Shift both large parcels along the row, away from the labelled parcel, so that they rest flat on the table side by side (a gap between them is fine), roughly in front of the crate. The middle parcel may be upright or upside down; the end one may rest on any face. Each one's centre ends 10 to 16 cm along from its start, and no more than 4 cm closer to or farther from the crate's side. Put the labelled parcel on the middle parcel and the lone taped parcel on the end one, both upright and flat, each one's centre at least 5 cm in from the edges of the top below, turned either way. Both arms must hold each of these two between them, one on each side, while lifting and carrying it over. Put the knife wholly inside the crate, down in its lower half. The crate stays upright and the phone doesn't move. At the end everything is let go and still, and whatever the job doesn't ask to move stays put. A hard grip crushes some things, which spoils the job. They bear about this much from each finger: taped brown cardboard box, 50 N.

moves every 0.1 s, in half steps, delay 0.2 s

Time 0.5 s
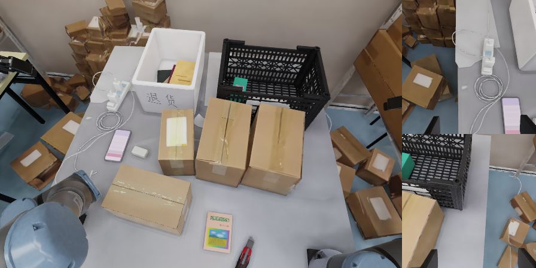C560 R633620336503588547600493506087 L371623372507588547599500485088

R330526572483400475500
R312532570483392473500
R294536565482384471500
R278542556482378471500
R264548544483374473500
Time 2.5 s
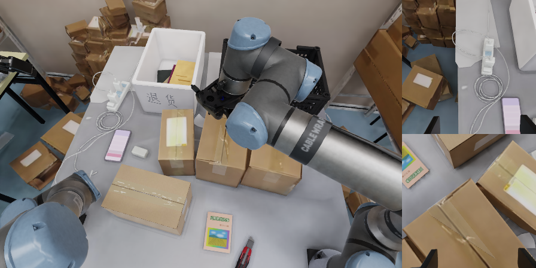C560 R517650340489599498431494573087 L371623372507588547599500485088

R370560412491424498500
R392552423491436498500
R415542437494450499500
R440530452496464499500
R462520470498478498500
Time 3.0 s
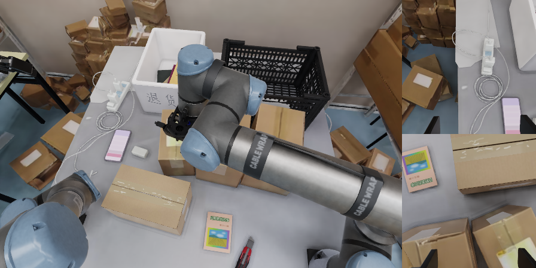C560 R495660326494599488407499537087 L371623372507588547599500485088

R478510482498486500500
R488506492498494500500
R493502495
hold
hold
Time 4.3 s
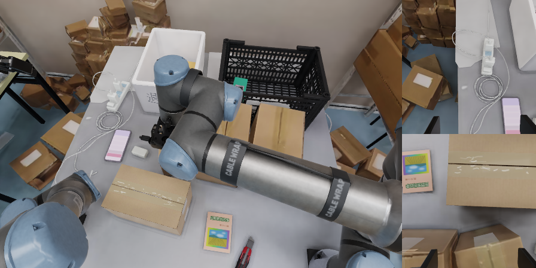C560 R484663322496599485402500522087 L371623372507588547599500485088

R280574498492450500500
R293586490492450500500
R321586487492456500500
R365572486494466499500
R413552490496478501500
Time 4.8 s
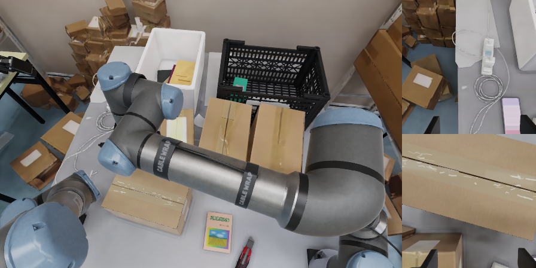C560 R453671323501598481400500498087 L371623372507588547599500485088

R452532493498486500500
R477518496500494500500
R489508498
R496504499
hold
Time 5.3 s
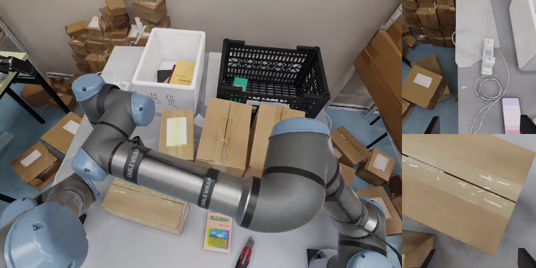C560 R440679321503598479401500486087 L371623372507588547599500485088

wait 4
R502512502
R504524501
R506528501
R506534501
R504538501
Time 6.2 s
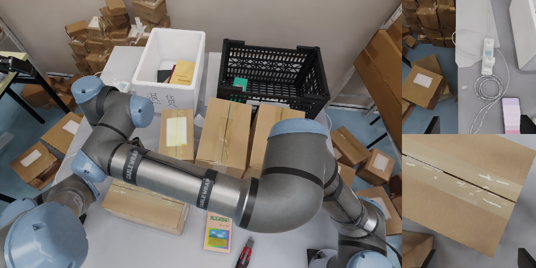C560 R440681321503598480401500486087 L371623372507588547599500485088

R504538501
R502534502
R502536500
R502538500
R502540500
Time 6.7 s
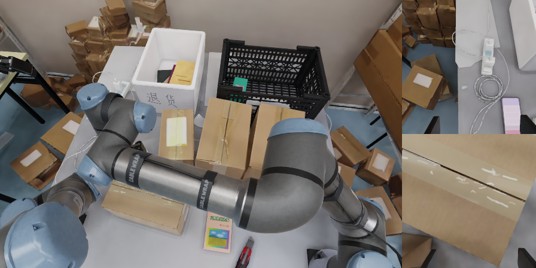C560 R440687321504598480401501486087 L371623372507588547599500485088

R502536500
R508532490
R513528481
R515522481
R517508472
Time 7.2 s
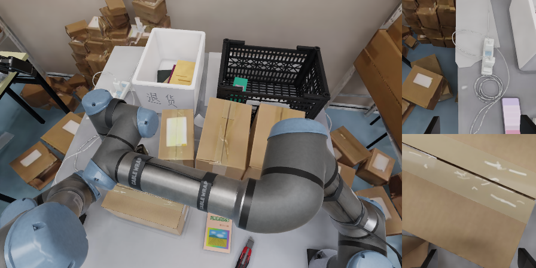C560 R441693321504598480401501486087 L371623372507588547599500485088

R519502470
R517498472
R519496470
R520496468
R517496472
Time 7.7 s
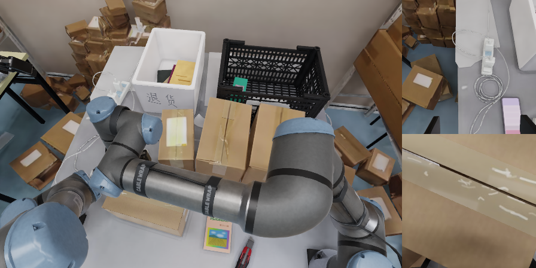C560 R444695317504598480401501486087 L371623372507588547599500485088

R518496468
R520496466
R517496472
R519496470
R520496468
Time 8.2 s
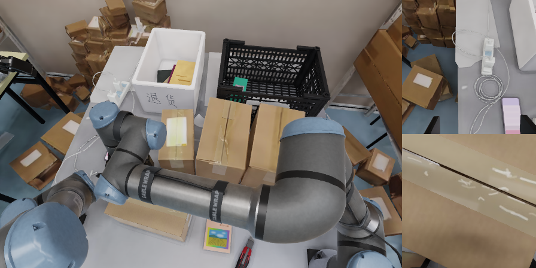C560 R446695313504598480401501486087 L371623372507588547599500485088

R517496472
R518496468
R520496466
R517496472
R519496470
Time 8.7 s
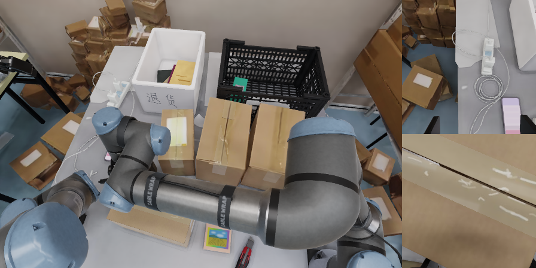C560 R449695308504598480401501486087 L371623372507588547599500485088

R520496468
R516496475
R513496481
R503490495
R493484507
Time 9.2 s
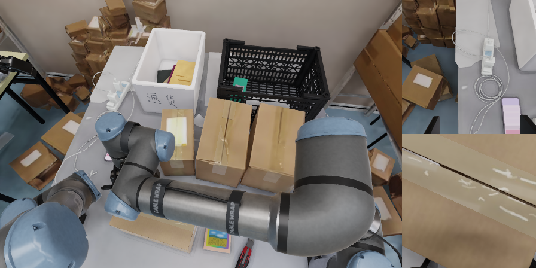C560 R452695304504598480401501486087 L371623372507588547599500485088

R492472510
R492462512
R496458509
R497464507
R498462502
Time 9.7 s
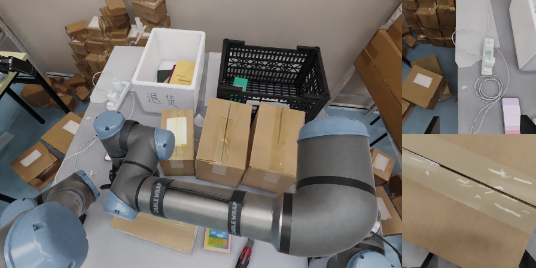C560 R451691304503598480401500486087 L371623372507588547599500485088

R500458502
R500452500
R500456500
R500454500
R500452500
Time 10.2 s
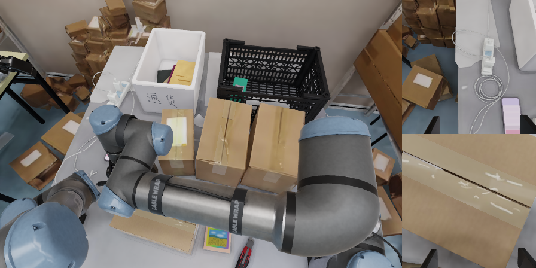C560 R451686305504598480401501486087 L371623372507588547599500485088

R500458500
R500466500
R500476500
R500484500
R500490500
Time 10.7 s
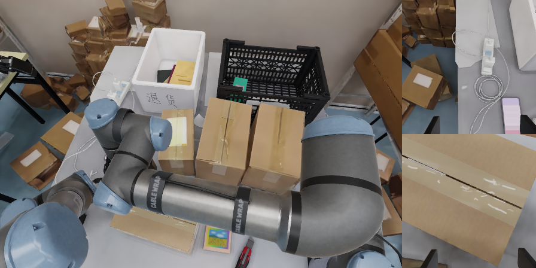C560 R451681305504598480401501486087 L371623372507588547599500485088

R500492500
R500494500
R500496500
hold
hold
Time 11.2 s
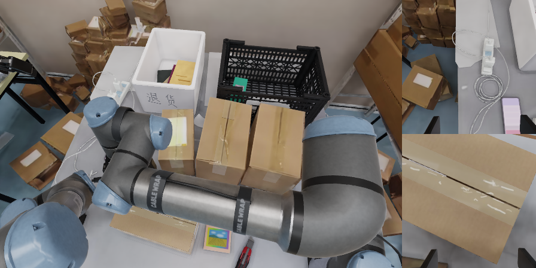C560 R451680305503598480401500486087 L371623372507588547599500485088

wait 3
R501500496500498500500
R505496485500492502500
R514490465500480502500
R522482441501468504500
R534474418501454506500
R546468398504440509500
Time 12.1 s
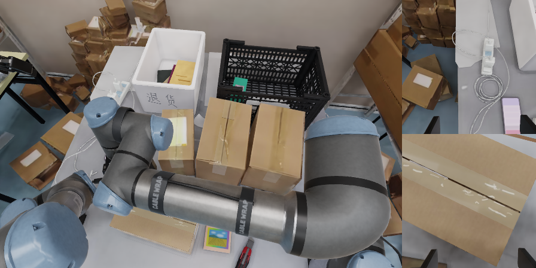C560 R452679303503598480402500482087 L371623372507588547599500485088

R561464379504428511500
R576464364505416513500
R593464353505406513500
R609468345505398513500
R625474342505390513500
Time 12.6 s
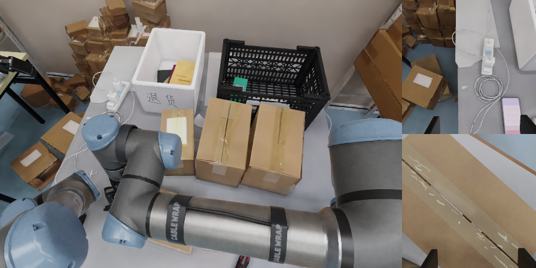C560 R459674287504598483412495452087 L371623372507588547599500485088

R638480346505384513500
R651490352505378515500
R661500360505374515500
R669510371507374513500
R676522386507372513500
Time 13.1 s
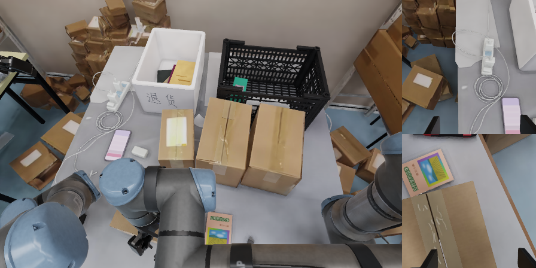C560 R478670264505599488453492412087 L371623372507588547599500485088

R677532400507374513500
R674542417506376511500
R668552430506380511500
R660558444506386509500
R649564458505392507500
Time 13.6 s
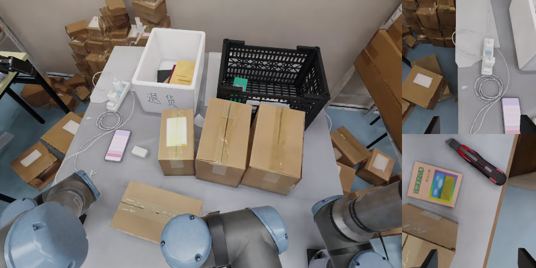C560 R504672247504600494518493402087 L371623372507588547599500485088

R635566469505400507500
R620566478505408505500
R603562485503420506500
R586556490503432504500
R568546495503446504500
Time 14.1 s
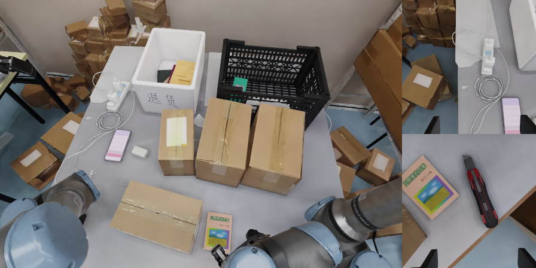C560 R525681240502600498567498426087 L371623372507588547599500485088

R548536497502462502500
R531524500502476502500
R518514501502486500500
R508508500500492500500
R504504499
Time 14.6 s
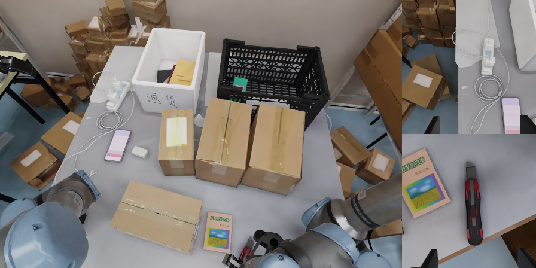C560 R535687239500600500584500446087 L371623372507588547599500485088

R502504500
hold
hold
hold
hold
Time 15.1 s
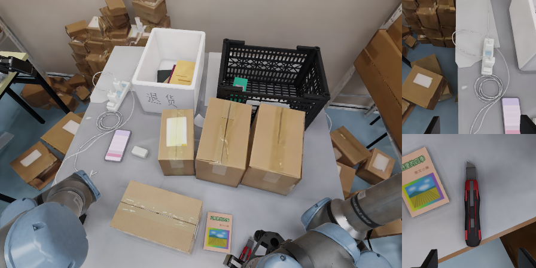C560 R536688239500600499586500448087 L371623372507588547599500485088

hold
R498512498
R491546496
R485592495
R485634495
R491660498502502500500
R502660502
R509632504
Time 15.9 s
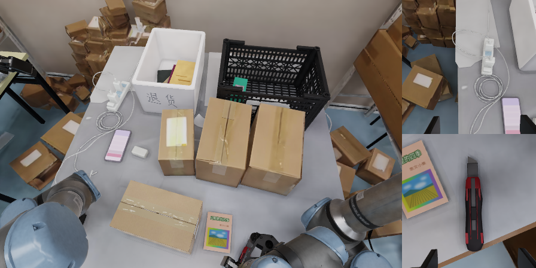C560 R534698238500600499586500448087 L371623372507588547599500485088

R509590504
R507554505
R505528503
R502514502
R500506500
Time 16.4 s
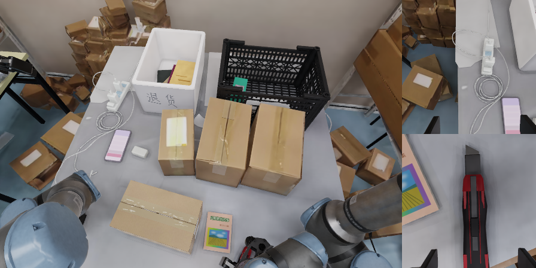C560 R535715239500600500585500448087 L371623372507588547599500485088

hold
hold
hold
hold
R500506500500500500478
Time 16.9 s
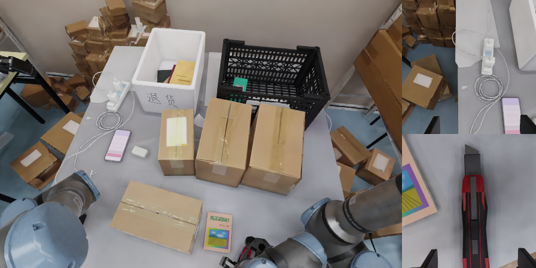C560 R535717239500600500585500448087 L371623372507588547599500485088

R500512500498500500478
R500518500498500500478
R500516502
R500518502500500500493
R500518502
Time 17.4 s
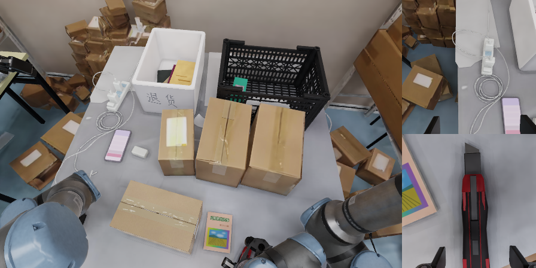C560 R535718239500600500585500448069 L371623372507588547599500485088

R502518500
R500518500
R502516500
R500516500
R500514500
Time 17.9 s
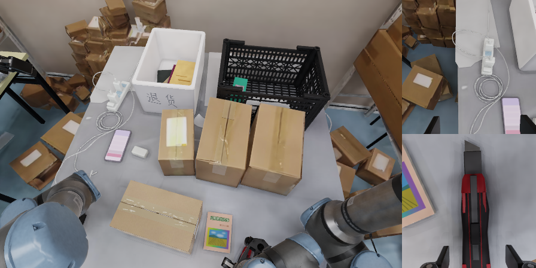C560 R535721239500600500585500448065 L371623372507588547599500485088

R500512500
R500510500
R500510500
R500510500
R500510500
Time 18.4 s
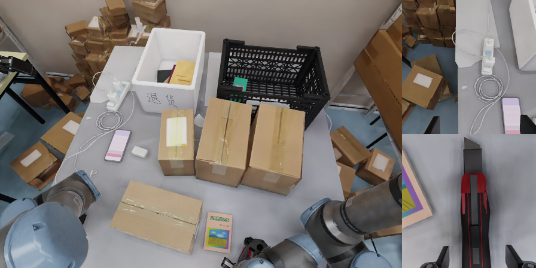C560 R535723239500600500585500448065 L371623372507588547599500485088

R500508500
R500508500
R502508502
R502508502
R502508502
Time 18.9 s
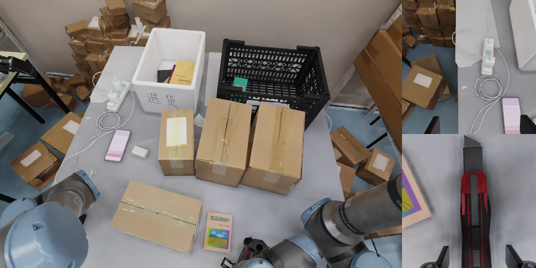C560 R535724239500600500585500448065 L371623372507588547599500485088

R500508500
R500508500
R500506500
R500504500500500500460
R500504500500500500460
